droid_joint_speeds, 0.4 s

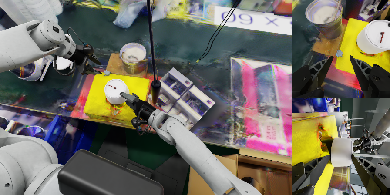R joints -63 -55 20 -102 -56 -13 2, 331 166 142, 25 95 -19, 5 18 98, 65. L joints 156 11 -135 -91 -49 20 -50, 419 336 156, 24 -42 -87, -87 -50 0, 55. Camera 115 -32 818, 35 14 -93, 38 -92 0

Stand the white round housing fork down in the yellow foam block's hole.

[0.00, -0.01, 0.00, 0.01, 0.00, -0.01, -0.01, 0.70, 0.06, 0.07, 0.01, 0.05, -0.05, -0.04, 0.06, 0.34]
